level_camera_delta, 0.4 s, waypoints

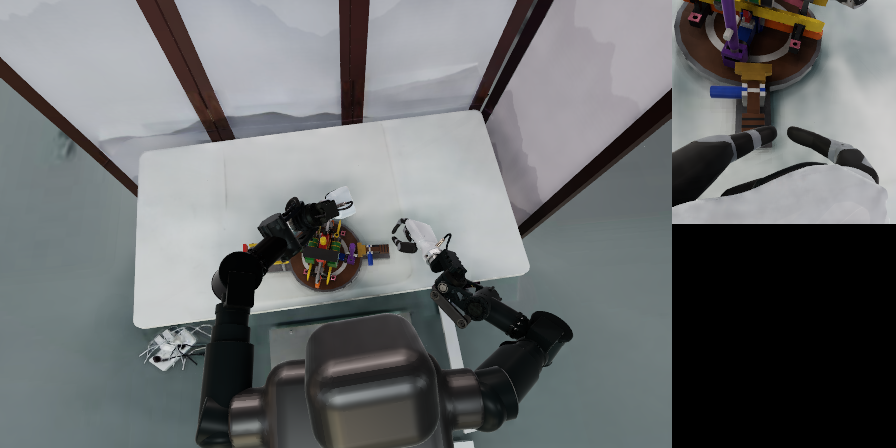R 148 1145 405, -72 68 12, 1 -16 99, 8, tips -28 136 181, -34 162 188, -34 130 137, -57 133 135, -75 133 133. L -19 1137 466, -27 96 -1, 91 26 32, 9, tips 45 134 179, 52 160 187, 48 129 136, 70 130 131, 89 132 128. Camera 1244, -1 93 36, 100 2 0

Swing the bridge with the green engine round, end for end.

R503496503501500500499t500500500i500500500 L479500504500489499498t500500500i500500500r500500500
